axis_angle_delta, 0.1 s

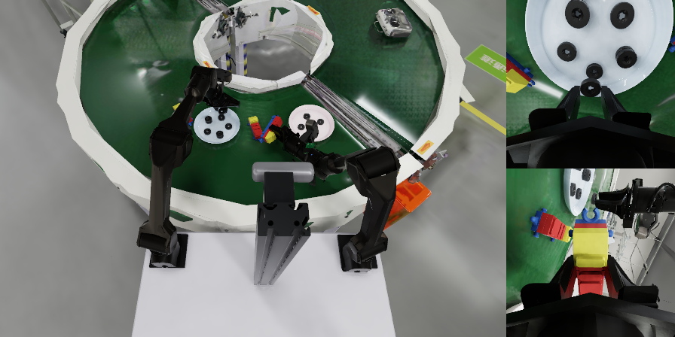R 403 -34 105, 72 67 -21, -2 32 95, 31. L 522 160 64, 27 -8 -96, 24 97 -2, 27. Camera -191 30 936, 47 0 -88, 3 -100 1

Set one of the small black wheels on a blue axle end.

right position: 0.0 0.0 0.0; gripper: 1.5
left position: -2.4 -4.8 4.5; rotation: -0.94 -0.14 -0.30 6.8; gripper: 1.6
